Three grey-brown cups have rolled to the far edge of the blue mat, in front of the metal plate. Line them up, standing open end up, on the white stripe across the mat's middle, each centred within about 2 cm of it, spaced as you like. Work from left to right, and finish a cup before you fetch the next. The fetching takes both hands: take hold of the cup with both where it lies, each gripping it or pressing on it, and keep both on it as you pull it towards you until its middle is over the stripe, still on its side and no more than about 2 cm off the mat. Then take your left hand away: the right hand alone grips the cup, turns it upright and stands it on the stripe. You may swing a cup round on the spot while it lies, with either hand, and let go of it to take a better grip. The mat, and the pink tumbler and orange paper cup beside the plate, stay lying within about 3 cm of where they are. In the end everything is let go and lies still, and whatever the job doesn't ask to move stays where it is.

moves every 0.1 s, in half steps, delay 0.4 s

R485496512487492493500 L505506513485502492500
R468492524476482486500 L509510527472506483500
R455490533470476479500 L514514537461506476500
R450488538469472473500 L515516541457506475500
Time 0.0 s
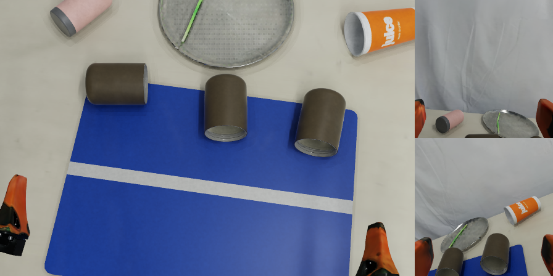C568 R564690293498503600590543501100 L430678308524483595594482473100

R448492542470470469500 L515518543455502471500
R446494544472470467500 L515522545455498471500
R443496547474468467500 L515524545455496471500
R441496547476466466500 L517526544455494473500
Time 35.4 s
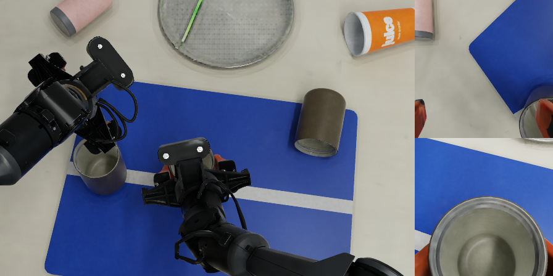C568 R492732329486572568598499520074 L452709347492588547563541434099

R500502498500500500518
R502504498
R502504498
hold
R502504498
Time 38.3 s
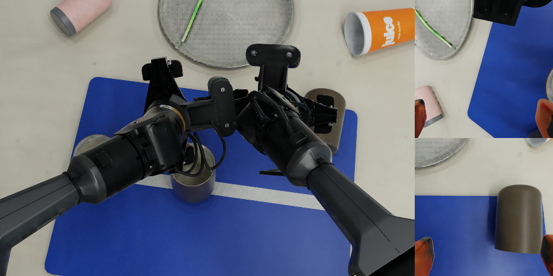C568 R530715348521587545598484485098 L488709344503581558513557419099

R547526529479506510500 L506508497503556544500
R558530538477506515500 L506508497504568552500
R543522525481504510500 L504508498502552540500
R521512508489502507500 L504508500503566550500
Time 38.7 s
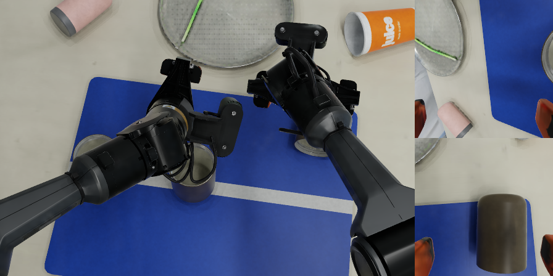C568 R540719354522592533597484480098 L488709344504581559474558422099

R502502498494500505500 L504508500505584564500
R494498497 L536512496508578557500
R494498497 L566516495508556539500
R496498498 L586518493509538523500
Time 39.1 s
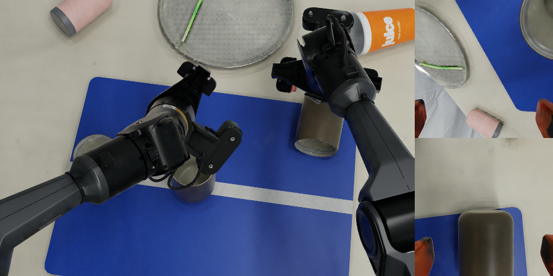C568 R549723360518596523596487477098 L488709344504581559438548438099

R496498498 L590520492510532517500
R496498498 L585522491510528517500
L586524493510528515500
L564520493507520511500
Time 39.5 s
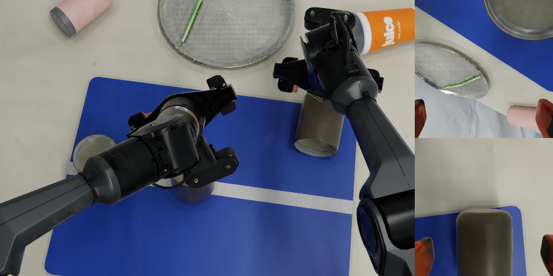C568 R549724360518596522597487477099 L493710345506579561410530469099

L562522493507518511500
L572524494509520513500
L584528493511524513500
L561526491509518511500
